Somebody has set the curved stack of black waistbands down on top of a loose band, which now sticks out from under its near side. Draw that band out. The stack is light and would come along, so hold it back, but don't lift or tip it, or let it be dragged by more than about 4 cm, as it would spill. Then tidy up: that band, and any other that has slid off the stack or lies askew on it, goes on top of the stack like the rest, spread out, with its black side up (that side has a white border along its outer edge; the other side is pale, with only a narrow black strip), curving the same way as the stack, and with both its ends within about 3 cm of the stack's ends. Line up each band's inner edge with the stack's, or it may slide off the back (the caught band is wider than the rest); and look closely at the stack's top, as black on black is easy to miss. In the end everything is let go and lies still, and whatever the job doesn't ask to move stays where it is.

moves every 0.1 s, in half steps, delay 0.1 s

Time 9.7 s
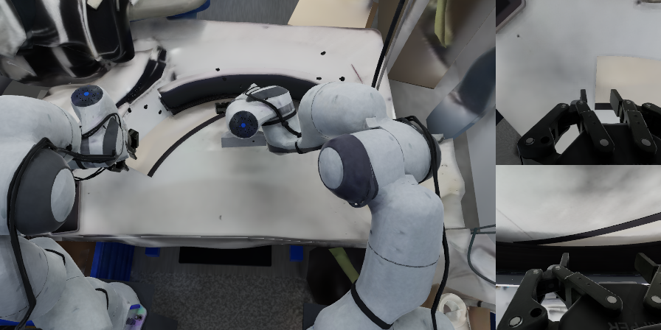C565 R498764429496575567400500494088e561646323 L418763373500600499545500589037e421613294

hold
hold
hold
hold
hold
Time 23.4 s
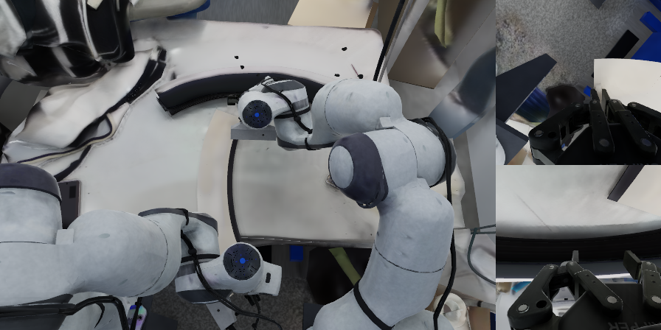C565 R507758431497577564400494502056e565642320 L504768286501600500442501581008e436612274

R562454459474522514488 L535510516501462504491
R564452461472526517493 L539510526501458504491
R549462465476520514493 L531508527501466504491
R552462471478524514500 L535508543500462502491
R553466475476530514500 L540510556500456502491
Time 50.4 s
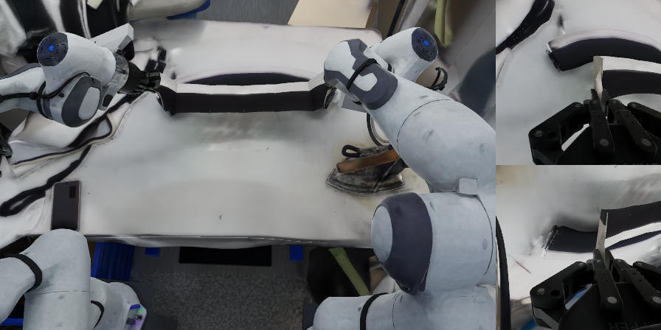C565 R561716412471589536405469499008e570614281 L444716408533586538592461508008e376622284

R505500493 L508500497
R504504499 L504498497
R501506504 L502496498
R499504506 L502496498
R497504507 L502496498
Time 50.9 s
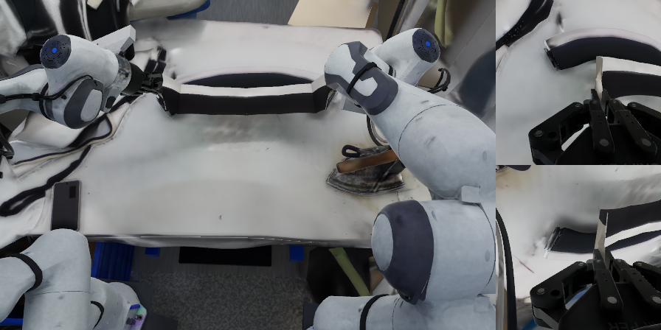C565 R562715410472589536405470500008e570613279 L445717407534586538591460509008e376622285

R497502509 L502496498
R497502509
R499502508
R499502508
R499502508
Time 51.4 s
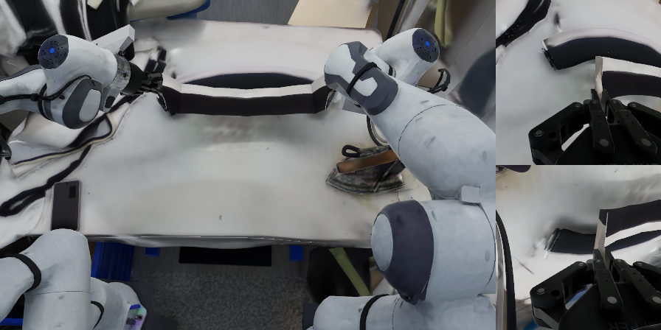C565 R561716410472589535405470501008e570613279 L445716407535585538591459508008e374623285

R500502510
R499502508
R499500508
R499500506
hold
hold
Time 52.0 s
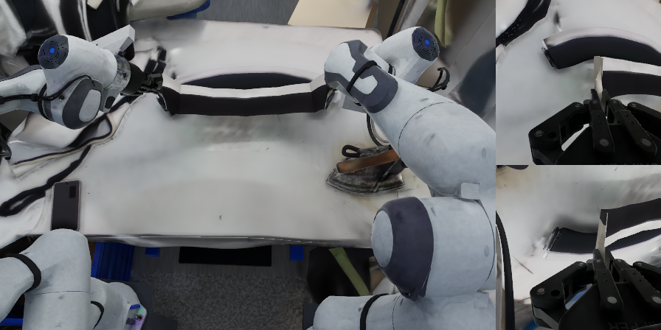C565 R561716411472589535405470501008e570613280 L445716407535586538591459508008e374623285

hold
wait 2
R499502508501502496491 L498500514501500506491
R499502520502504489491 L500502526502498512491
R498506549507508479491 L503506556504494522491
R495508578511512470491 L506510584508490533491
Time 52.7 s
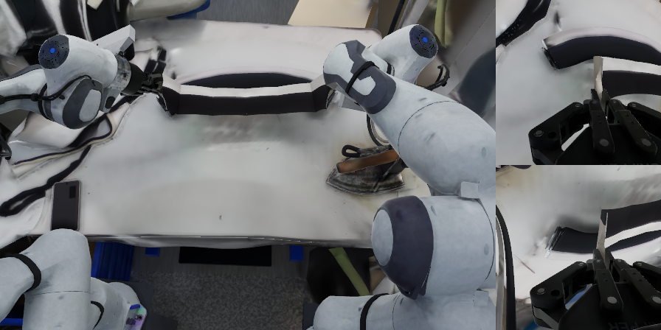C565 R562716412475590535404473501008e570614281 L445717407535586538591459508008e376622286

R489510571513510478491 L505508580507490531491
R487516579513510478491 L506504594511484539491
R498520585513512471491 L505502601511482541491
R503514568511510478491 L500494587512484535491
R497510553510508486491 L500480573512486526491
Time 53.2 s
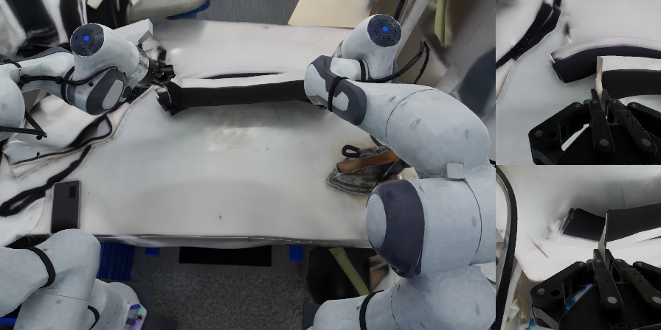C565 R562718423496591540401492507008e569617288 L447723418519590538596475511008e390618296

R501524553506510487491 L495484570510484523491
R505516540506510489491 L489486559509484519491
R506532550503516483491 L486508565504480522491
R510554547500520488491 L486526561499478518491
R516574546494524491491 L486540559494474515491
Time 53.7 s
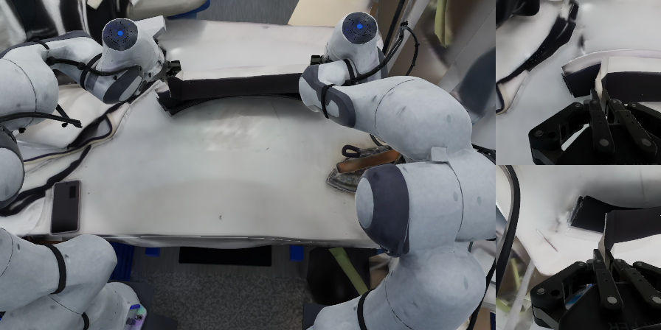C565 R563722430508591542401502515008e568621296 L445727425502592540598490519008e402618304

R512564535493518495491 L496528551497480507491
R519566529492516501491 L494536548493482497491
R524564522489518506491 L487542545492480491491
R529568517486520511491 L479546544490478489491
R529570515484522515491 L481548544488478490491
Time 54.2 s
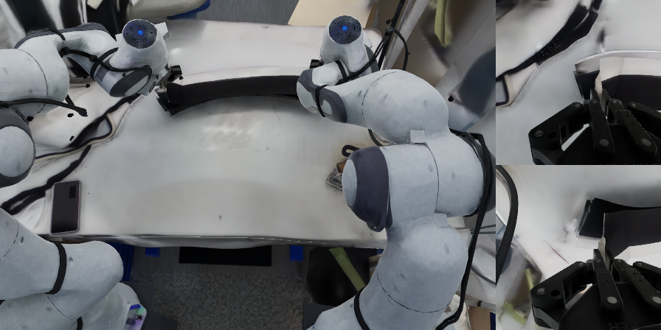C565 R568736434515593534404505527008e566627306 L441740427493595531595497532008e401623314

R517550515488516514491 L491526544494484491491e469542546
R509546515486514514491 L497516543493486493491e473542543
R502542512484512515491 L499508541491486493491
R498536511484512515491 L497500541491488495491
R496532513486510514491 L501496540491488495491
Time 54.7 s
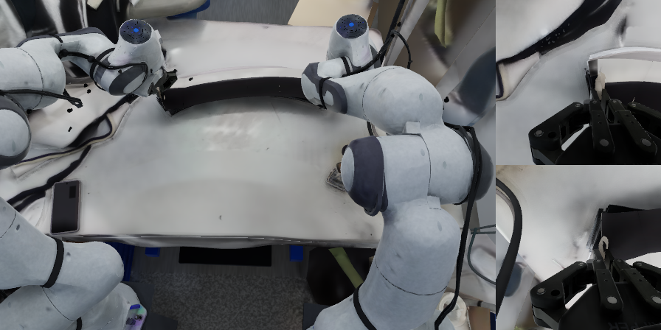C565 R574746435514596523407505537008e568634313 L436751428494598520591498541008e395631322

R496528513486508514491 L504492538493488495491
R494526513488506514491 L508490535493490495491
R496522513490504512491 L506486534495490495491
R498518512492504512491 L501484532495490497491
R498518511492504512491 L497482533495490497491
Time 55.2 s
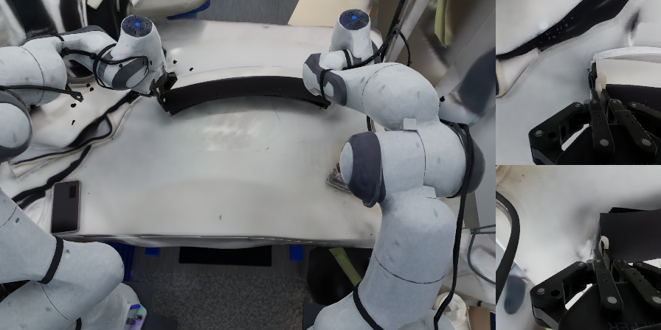C565 R575752435512598514409505542008e569639318 L436756429495599512590499545008e392637327

R498516511492504512491 L495482531495492497491
R500514510494502511491 L493480532498492498491
R500508510496500511491 L493476532500494498491
R500504510498500511491 L493472532
R499500508499498508491 L493472530
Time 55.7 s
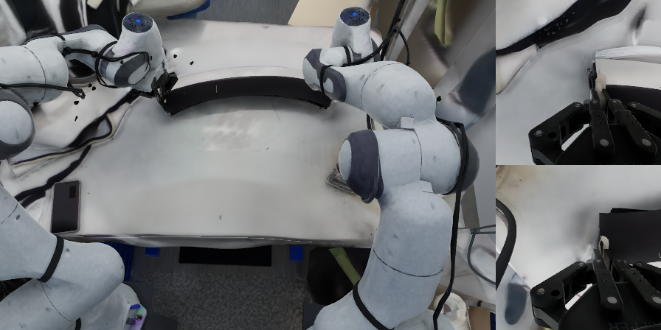C565 R575755436510599509410505544008e570642320 L436758429496600508588500547008e392639329

R499498506501498508491 L493472530
R499498506501498508491 L493472530
R499498504501498508491 L492474526
R501498506501498506491 L493478517
R503498504 L495484509
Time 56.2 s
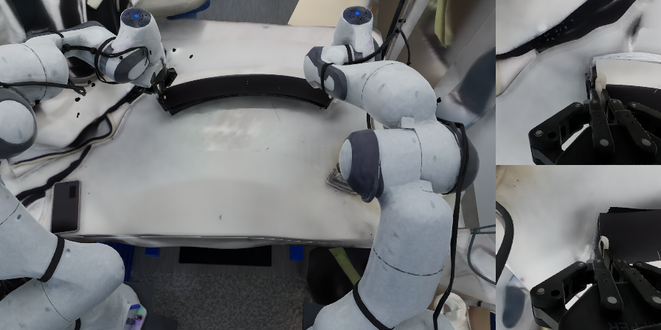C565 R575755436508599509410503544008e570643321 L436756432496600508587499549008e393640329

L496490503
L496494499
L495496497
L495496497
L495496497
